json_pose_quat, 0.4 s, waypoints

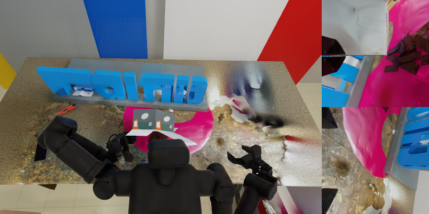R 266 -444 160, 75 31 -59, 38 -93 -1, 103. L 393 135 199, 77 -45 -45, 25 86 -44, 2. Camera -156 29 1258, 55 -2 -83, 0 -100 2
{"right": {"position": [0.266, -0.444, 0.160], "rotation": [0.091, -0.875, -0.171, -0.444], "gripper": 0.103}, "left": {"position": [0.393, 0.135, 0.199], "rotation": [0.452, 0.008, 0.853, -0.261], "gripper": 0.002}}

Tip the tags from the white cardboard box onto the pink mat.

{"left": {"position": [0.387, 0.154, 0.211], "rotation": [0.368, -0.037, 0.885, -0.283], "gripper": 0.000}}
